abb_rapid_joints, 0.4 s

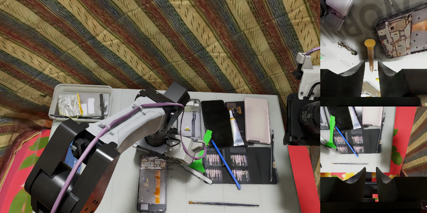R joints -7 83 82 -70 -3 -7, 279 -259 201, 34 1 -94, 1 -100 -1, 20. L joints -33 117 79 -53 -1 77, 321 72 13, -1 3 -100, -95 32 2, 25. Camera 38 22 784, 46 1 -89, 4 -100 1
T_ROB_R: MoveAbsJ [-6.8,82.6,81.9,-69.8,-2.8,-6.5], vmax, fine, tool0;
T_ROB_R: g_MoveTo 20.3;
T_ROB_L: MoveAbsJ [-32.6,116.5,78.7,-53.3,-1.0,76.6], vmax, fine, tool0;
T_ROB_L: g_MoveTo 25.3;

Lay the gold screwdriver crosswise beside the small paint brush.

T_ROB_R: g_MoveTo 20.5;
T_ROB_L: MoveAbsJ [-32.3,117.2,78.7,-53.1,-0.4,76.5], vmax, fine, tool0;
T_ROB_L: g_MoveTo 0.0;
